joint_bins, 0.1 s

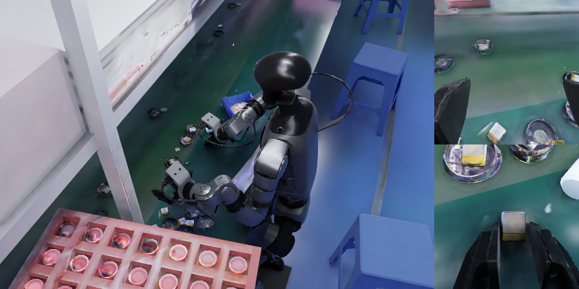R joints -45 -40 64 -20 98 -1 -85, 287 -105 11, 61 -17 -77, -27 -96 0, 25. L joints -16 15 34 -50 14 76 -57, 297 215 132, 92 -25 -32, -24 -97 8, 80. Camera -136 872 1047, 26 -66 -70, -93 -37 0

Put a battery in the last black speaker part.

129 129 126 128 127 129 127 0 128 128 128 128 128 128 128 255
